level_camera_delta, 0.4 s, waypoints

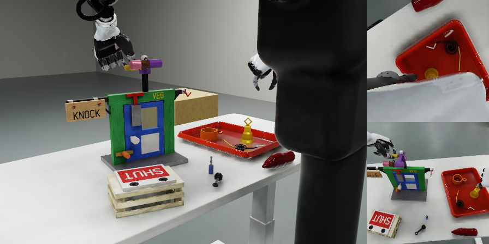R 270 178 1112, 0 100 0, -98 0 -18, 33, tips -29 103 192, -36 166 215, -42 112 160, -63 117 152, -84 123 145. L -150 96 986, 65 74 14, -50 28 82, 14, tips 23 123 188, 24 175 198, 32 129 148, 54 134 141, 75 138 136. Camera 391, 0 25 97, 100 0 0

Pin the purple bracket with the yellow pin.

R500500500500500500505t500501500i500500500 L501500501501501500486t500499500i500500500
